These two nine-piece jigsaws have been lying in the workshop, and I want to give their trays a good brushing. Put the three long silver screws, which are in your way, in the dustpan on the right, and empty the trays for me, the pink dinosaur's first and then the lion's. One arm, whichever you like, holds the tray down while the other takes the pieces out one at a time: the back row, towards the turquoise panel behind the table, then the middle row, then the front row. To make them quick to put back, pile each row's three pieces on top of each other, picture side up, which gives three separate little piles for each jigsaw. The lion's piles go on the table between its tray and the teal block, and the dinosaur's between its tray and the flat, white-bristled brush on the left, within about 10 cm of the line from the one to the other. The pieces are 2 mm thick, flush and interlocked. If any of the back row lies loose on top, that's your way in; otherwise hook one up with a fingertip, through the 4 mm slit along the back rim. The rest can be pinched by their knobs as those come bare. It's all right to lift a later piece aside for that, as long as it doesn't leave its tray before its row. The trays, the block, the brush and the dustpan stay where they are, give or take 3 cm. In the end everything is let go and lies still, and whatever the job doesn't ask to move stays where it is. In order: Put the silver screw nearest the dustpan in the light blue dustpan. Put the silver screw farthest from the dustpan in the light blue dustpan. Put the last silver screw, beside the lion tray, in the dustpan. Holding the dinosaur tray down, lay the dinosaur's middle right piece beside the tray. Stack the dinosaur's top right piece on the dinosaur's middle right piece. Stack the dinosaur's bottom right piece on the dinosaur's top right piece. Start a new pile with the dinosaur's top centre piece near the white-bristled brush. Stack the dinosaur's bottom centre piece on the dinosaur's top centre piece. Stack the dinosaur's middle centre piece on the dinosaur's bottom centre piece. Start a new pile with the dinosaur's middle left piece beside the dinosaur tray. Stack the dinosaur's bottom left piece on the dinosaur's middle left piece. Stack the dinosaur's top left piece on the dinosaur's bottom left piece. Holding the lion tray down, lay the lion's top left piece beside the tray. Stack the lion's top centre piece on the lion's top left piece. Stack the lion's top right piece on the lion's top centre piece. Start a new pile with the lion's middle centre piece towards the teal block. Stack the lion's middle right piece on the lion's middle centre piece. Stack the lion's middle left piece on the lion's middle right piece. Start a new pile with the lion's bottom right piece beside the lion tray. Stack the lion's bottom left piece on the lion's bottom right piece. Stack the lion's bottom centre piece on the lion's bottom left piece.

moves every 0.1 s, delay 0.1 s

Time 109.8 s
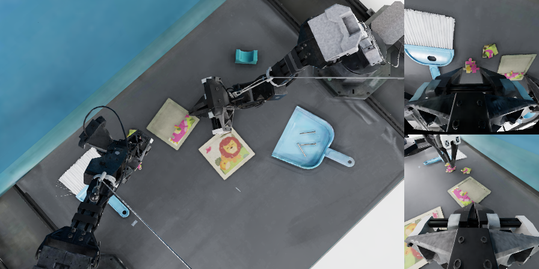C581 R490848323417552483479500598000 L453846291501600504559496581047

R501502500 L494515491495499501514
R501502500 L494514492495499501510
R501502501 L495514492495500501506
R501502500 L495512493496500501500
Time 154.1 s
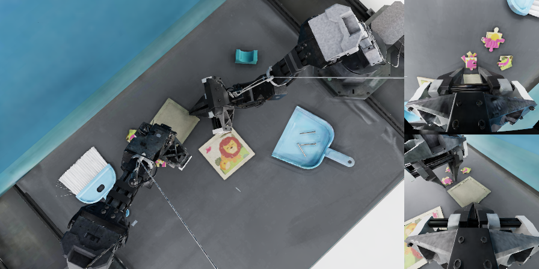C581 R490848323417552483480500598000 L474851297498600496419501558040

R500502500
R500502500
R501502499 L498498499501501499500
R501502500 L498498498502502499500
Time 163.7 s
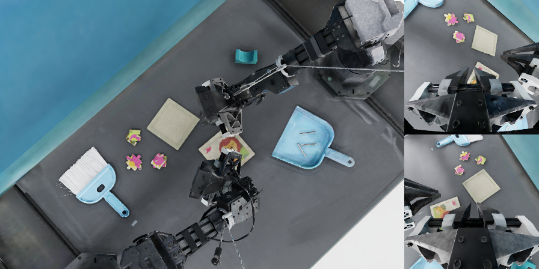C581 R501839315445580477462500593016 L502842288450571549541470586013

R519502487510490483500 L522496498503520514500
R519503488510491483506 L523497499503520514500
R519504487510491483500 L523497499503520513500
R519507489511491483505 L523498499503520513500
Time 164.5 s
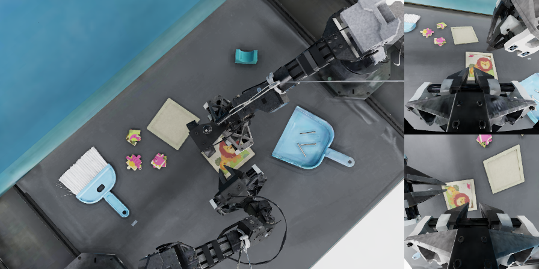C581 R512840308482598490443498582030 L514843287457554572580486558010

R508507497505496491500 L512497499502509506500
R507506497504497492500 L511498499502508505490
R508507497505496492500 L511498499502509506490
R509508496505496491500 L512499499502510507500
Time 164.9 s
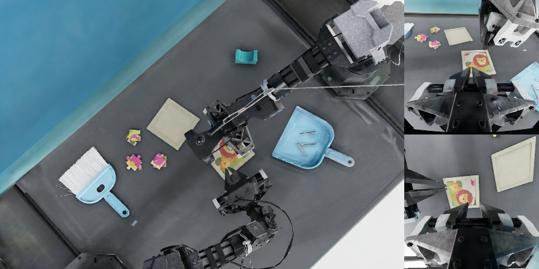C581 R514840306492600494439499580030 L516844286460550577586491551000

R509507495505496491500 L513499498502510506500
R506506497504497493500 L511499498501508505500
R505506499503498495500 L508497499501506504500
R503504499502498497500 L505497499501504502500
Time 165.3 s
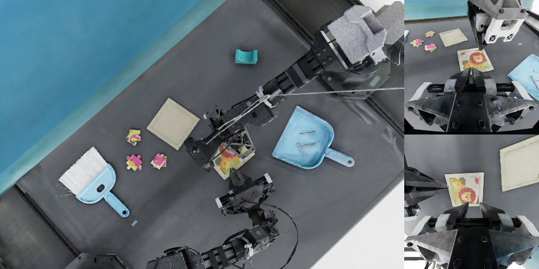C581 R516841305499600498437500577030 L519845286463548580590496544000

R502504500 L504496499
R502504500 L504497499
R502504501 L504497499
R502503500 L503497499
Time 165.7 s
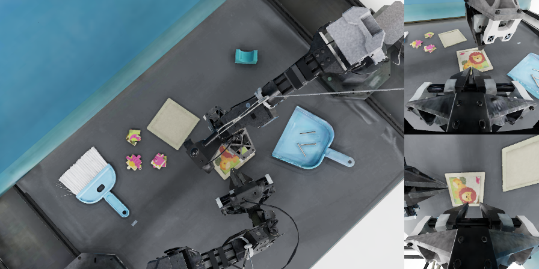C581 R517842305500600499436501577030 L519844286464547581591496542000

R501502500 L502497500
R500501500 L501497500
L500498500
hold
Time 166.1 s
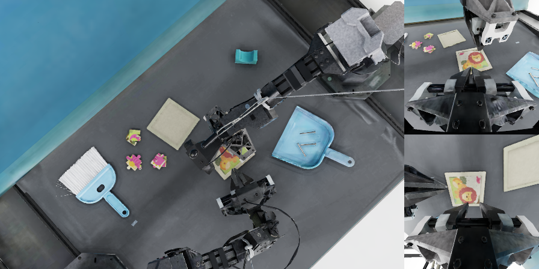C581 R517842305501600500435501576030 L520844286465546581591497542000

hold
L501498500
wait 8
R490504494498499498500 L500503500
R482505488496497498500 L500506499499500500500
R483505490496498498500 L499507499
R484505493496498498505 L500507499
R485506494497498498505 L499508498
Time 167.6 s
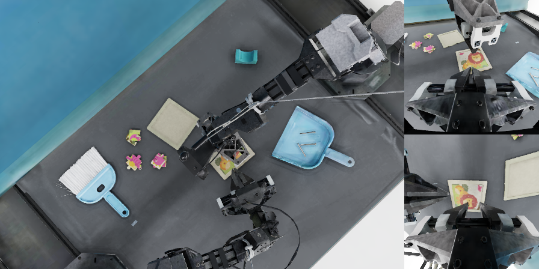C581 R512844301503600496432505573032 L520844286465547581591496541000

R486505494497498498500 L499509498
R488504496497499499500 L498509498
R490503497 L498510498498499501500
R493502498 L497509499
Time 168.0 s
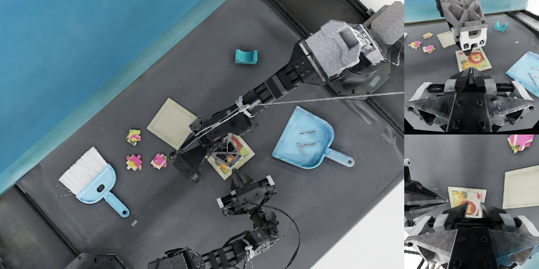C581 R508847298505600493430509571034 L520844286465547581591496541000

R496499500 L498511498499500502500
R497498501 L497514498
R498498502 L496516498499500503500
R499499502 L495516499498500503500
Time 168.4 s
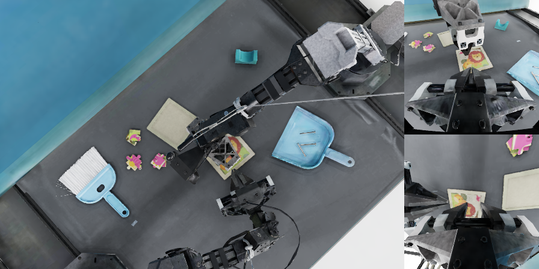C581 R507847298505600493430509571034 L520846285464547581591498541000

R498499502 L496514499
R499499501 L496512499
R499499501 L497510499
L497509499
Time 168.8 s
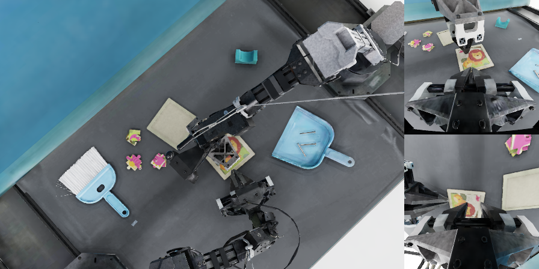C581 R507847298505600493430509571034 L520847285465547581591498541000

R499498500 L496510499
L497507499
L497506499
L498505499
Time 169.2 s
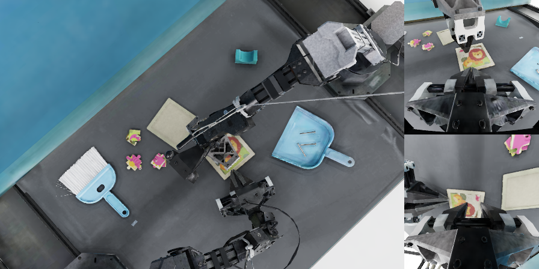C581 R507847298505600492430509571034 L519848285464547581591499541000

L498504499
L498505499
L498504499
L498504499
L499504499
L498503499
R499498499 L498504499
L498504499
L498504499
R500503501500500499500 L498504499
R500506502 L498504499
R500507503 L498504499
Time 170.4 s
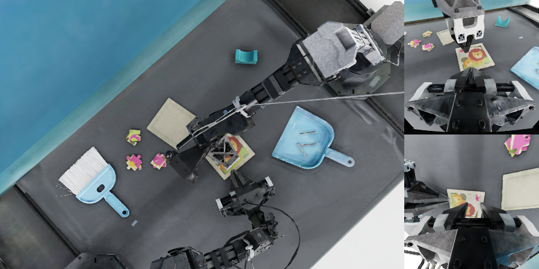C581 R507847298505600492430509571034 L519848285464547581591499541000

R501509502501500498500 L498504499
R503512503502500498500 L499504499
R504512502502500498500 L498504499
R504511501 L497505499
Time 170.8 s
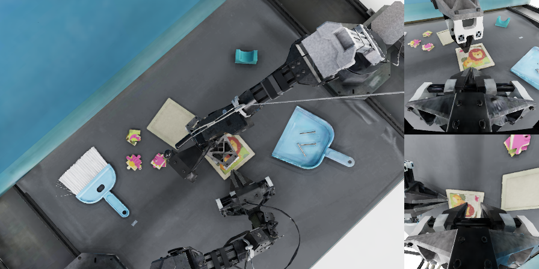C581 R507848299506600492430509571034 L519848285464547581591499541000

R504510501501500498500 L498504499
R504509500 L499503499
R504509501 L498504499
R503508501 L498505499
R503508501 L498504499
R504508500 L498504500
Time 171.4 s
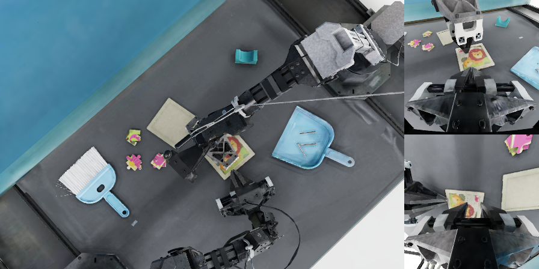C581 R507849299506600493430510571034 L519848285464547581591499541000

R504506500 L498504499
R504504498500500498500 L498504499
R504503497 L498503499
R504503499 L498504499
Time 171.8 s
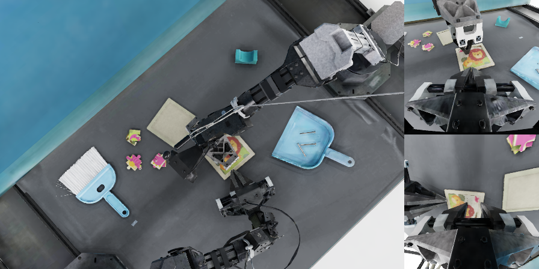C581 R507849299507599493431510571035 L519848285464547581591499541000

R504504499 L498504499
R503503499 L498504499
R504503499 L498504499
R504504499 L498504499
R503503499 L498504499
R503503499 L498504499
R503502498 L498504499
R503503499 L498503499
R503503499 L498504499
R502503499 L498503499
R502502499 L498503500
R503503499 L498504499
R503503499 L498504499
R504503498499500498500 L498504499
R505504496 L498504499
R506503496498499497500 L499504499
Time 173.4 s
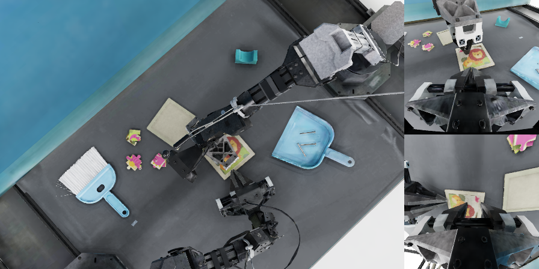C581 R507849299508599492431511572035 L519848285464547581591499541000

R507503495498499497500 L498504499
R506503495 L498504499
R504502497 L498503499
R505502496 L499503499
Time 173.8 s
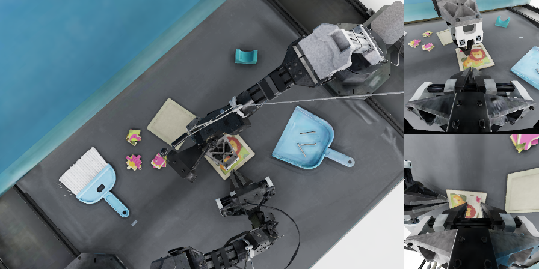C581 R508850298510599490432514572035 L519848285464547581591499541000

R504502497 L498504499
R504502497 L498504499
R504501497 L498504499
R504501497 L498504499
R504502497 L498503500
R504502498 L498504499
R504502498 L499504499
R504502498 L498504499
R504502498 L498504500
R504501497 L498504499
R503499498 L498504499
R502498499 L498504499
R502500497504499504500 L498504500
R503500497508499508500 L498504499
R503499497511499511500 L498503499
R503497497512498512500 L498504499
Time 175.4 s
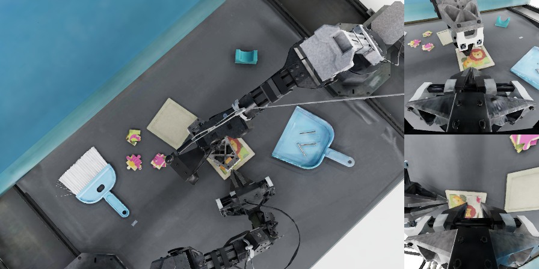C581 R508850298503600498431504573035 L519848285464547581591499541000

R503496497512498513500 L498504500
R503497497513498513500 L499504499
R503497498513498512500 L498504499
R503496498512498512500 L498504499
